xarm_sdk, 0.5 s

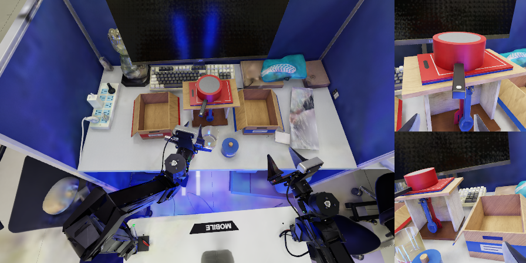R 241 -238 196, 95 29 5, 30 -93 -22, 89. L 369 47 199, 94 -35 -1, -35 -94 1, 43. Camera 36 48 833, 44 -2 -90, -7 -100 -2
right.set_servo_cartesian([240.8, -237.7, 195.6, -77.6, -76.9, -84.9])
right.set_gripper_position(850)
left.set_servo_cartesian([368.6, 46.7, 199.0, 129.3, -89.0, 30.1])
left.set_gripper_position(409)

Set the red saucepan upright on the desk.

left.set_servo_cartesian([379.8, 34.1, 203.3, -4.3, -89.7, 164.5])
left.set_gripper_position(400)
